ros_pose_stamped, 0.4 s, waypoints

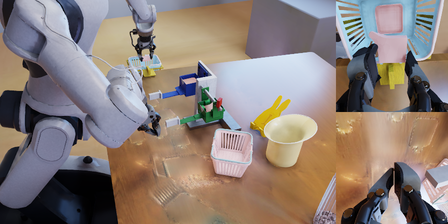R 270 -81 74, 38 12 -92, 87 29 39, 0. L 225 544 55, -1 20 -98, 98 19 3, 38. Camera 282 -989 822, 3 81 -59, 100 -3 0
right_pose: {position: {x: 0.2696, y: -0.0805, z: 0.0741}, orientation: {x: 0.573, y: 0.795, z: 0.160, w: 0.121}}
right_gripper: {position: 0.0000}
left_pose: {position: {x: 0.2247, y: 0.5440, z: 0.0546}, orientation: {x: -0.633, y: -0.767, z: -0.074, w: 0.069}}
left_gripper: {position: 0.0380}

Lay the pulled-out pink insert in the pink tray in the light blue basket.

right_pose: {position: {x: 0.2700, y: -0.0805, z: 0.0745}, orientation: {x: 0.572, y: 0.795, z: 0.160, w: 0.121}}
left_pose: {position: {x: 0.2215, y: 0.5570, z: 0.0422}, orientation: {x: -0.623, y: -0.776, z: -0.071, w: 0.072}}
left_gripper: {position: 0.0263}
